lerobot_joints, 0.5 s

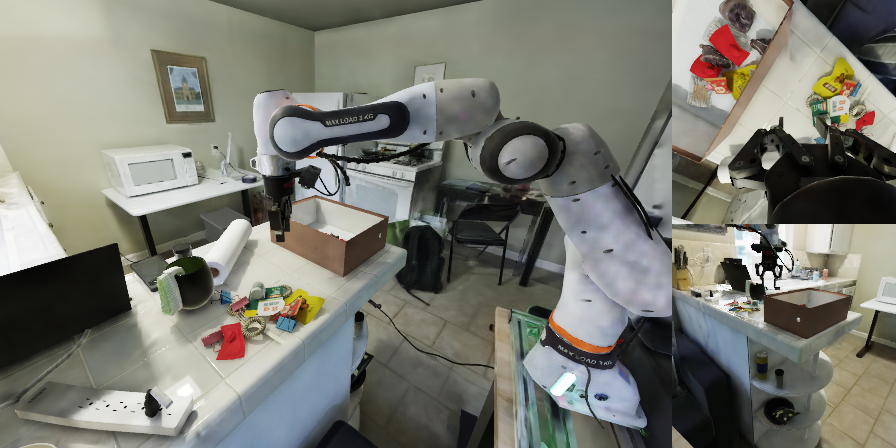R joints 14 37 3 -62 -1 98 -11, 704 194 144, -3 1 -100, -45 89 2, 59. Camera 262 676 471, 45 -79 -42, -86 -51 2
{"j1.pos": 13.6, "j2.pos": 37.0, "j3.pos": 2.6, "j4.pos": -62.1, "j5.pos": -1.5, "j6.pos": 98.0, "j7.pos": -11.2, "grip.pos": 67}

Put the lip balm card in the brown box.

{"j1.pos": 17.9, "j2.pos": 40.8, "j3.pos": 4.8, "j4.pos": -59.9, "j5.pos": -3.6, "j6.pos": 100.9, "j7.pos": -14.7, "grip.pos": 67}
